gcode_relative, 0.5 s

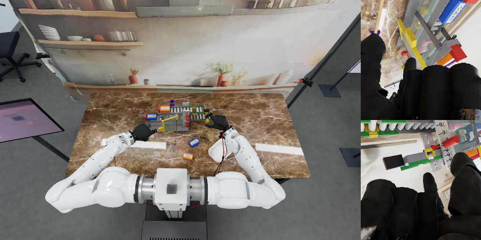R 486 -189 204, 14 94 -32, -97 6 -25, 35, tips 2 -118 210, 12 -167 195, -24 -127 100, -12 -128 91, 9 -120 81. L 388 172 191, 22 -27 -94, 77 -55 34, 42, tips -33 117 205, -19 166 199, -28 125 101, -16 123 93, 2 118 87. Camera -164 -33 1264, 53 1 -85, 3 -100 0

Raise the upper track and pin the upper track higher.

T1 G91 G1 X55.3 Y-17.5 Z-13.7 A-2.0 B7.5 C3.3 S33.7
T2 G91 G1 X10.1 Y-30.5 Z-7.1 A7.9 B-5.5 C-5.4 S41.2
